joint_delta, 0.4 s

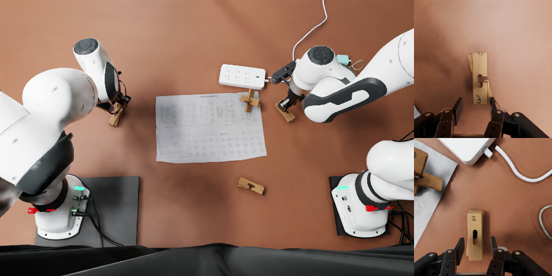R joints -22 6 53 -156 -19 160 14, 330 -306 58, 2 -1 -100, 57 -82 2, 46. L joints 60 -26 -99 -154 -55 145 -143, 340 353 58, -2 0 -100, 44 90 -1, 46. Camera -165 29 1102, 33 -1 -94, -1 -100 1

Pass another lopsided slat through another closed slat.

R550557426512401521572500 L578490411511453529529501
